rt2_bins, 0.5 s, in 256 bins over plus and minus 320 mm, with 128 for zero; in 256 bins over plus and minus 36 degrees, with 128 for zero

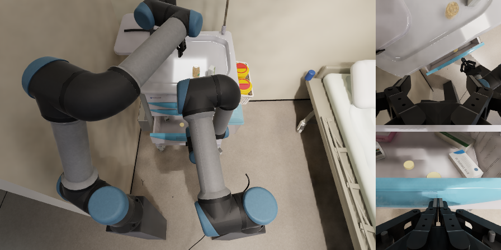R 478 -52 -284, 69 0 -72, 0 -100 0, 1. L 656 63 280, 0 0 -100, -50 -86 0, 85. Camera -123 -28 938, 51 2 -86, 0 -100 -2

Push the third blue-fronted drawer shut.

0 140 128 128 129 119 128 255 128 128 128 128 128 128 0
